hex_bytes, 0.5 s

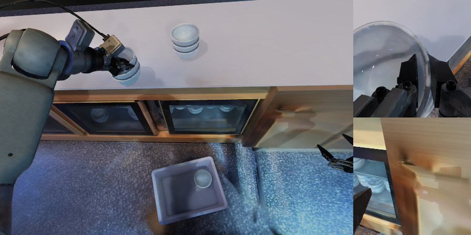R 479 651 244, -33 25 91, 94 0 35, 101. L -199 452 465, 36 73 59, 65 26 -72, 11. Camera 1329, -8 87 48, 100 9 0

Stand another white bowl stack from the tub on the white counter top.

80080080080080080000098B64BAB47FD7F87EFFFF
